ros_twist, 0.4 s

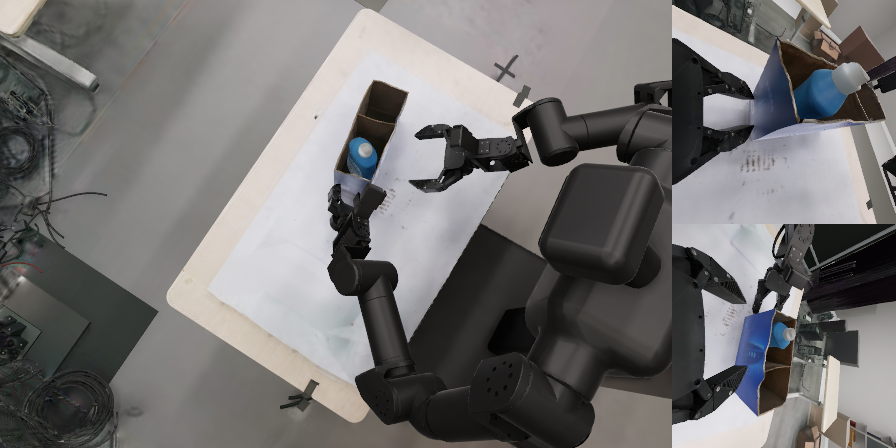R 371 -145 159, 74 33 -58, 40 -92 0, 108. L 459 -24 40, 38 -57 -73, -92 -19 -33, 51. Camera 298 303 1442, 10 -17 -98, -85 -53 1

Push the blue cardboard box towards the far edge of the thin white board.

right_twist: {linear: {x: 0.000, y: 0.000, z: 0.000}, angular: {x: 0.00, y: 0.00, z: 0.00}}
right_gripper: {position: 0.108}
left_twist: {linear: {x: 0.043, y: -0.110, z: 0.003}, angular: {x: 0.04, y: -0.11, z: -0.18}}
left_gripper: {position: 0.051}
